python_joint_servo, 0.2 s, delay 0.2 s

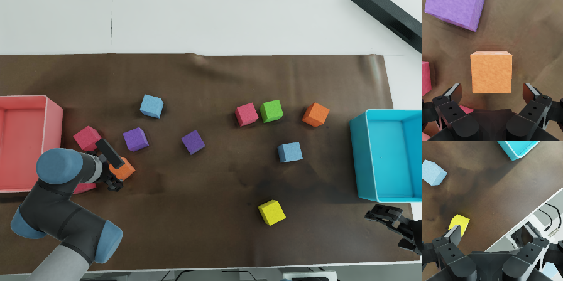R joints -204 -113 97 -72 -91 17, 326 -413 332, -4 1 -100, -67 -74 2, 85. L joints -208 -80 122 -132 -90 21, 473 310 92, 0 0 -100, -75 -66 0, 85. Camera 433 4 872, 18 -3 -98, -1 -100 3
right.servo_j([-3.569, -1.976, 1.702, -1.254, -1.582, 0.301])
right.gripper.move(0.085)
left.servo_j([-3.627, -1.399, 2.129, -2.296, -1.571, 0.368])
left.gripper.move(0.085)

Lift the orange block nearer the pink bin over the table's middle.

left.servo_j([-3.626, -1.351, 2.150, -2.365, -1.572, 0.369])
